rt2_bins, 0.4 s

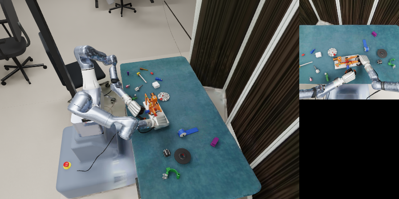R 415 -90 57, -13 78 -61, 99 14 -3, 43, tips -23 94 113, -39 129 134, -34 78 77, -48 82 64, -65 80 58. L 327 -30 66, 60 -6 -80, 13 -98 17, 58, tips -4 89 127, 11 135 149, 13 82 71, 32 78 72, 49 80 66. Camera 225 -829 1142, 12 65 -75, 98 -19 -1

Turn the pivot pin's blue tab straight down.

0 128 128 128 128 128 128 138 128 128 128 128 128 128 128 128 128 128 128 128 128 128 128 133 118 137 127 128 128 98 128 128 128 128 128 128 128 128 128 128 128 128 128 128 128
